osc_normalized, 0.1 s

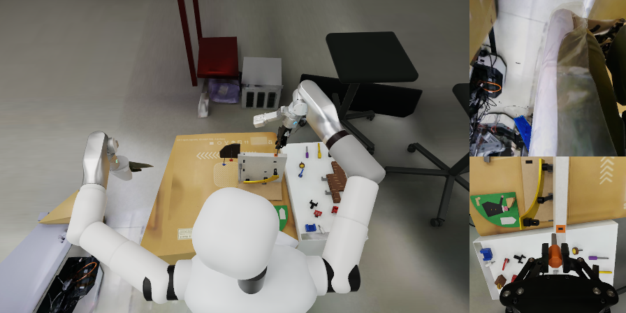R 544 -161 297, 1 20 -98, 100 -10 -1, 16. L 485 525 150, 2 8 -100, 20 -98 -7, 70. Camera -160 33 1250, 56 -1 -83, -4 -100 -1

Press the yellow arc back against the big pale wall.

[0.009, 0.000, -0.010, 0.000, 0.000, 0.000, 1.00, 0.000, 0.000, 0.000, 0.000, 0.000, 0.000, -1.00]
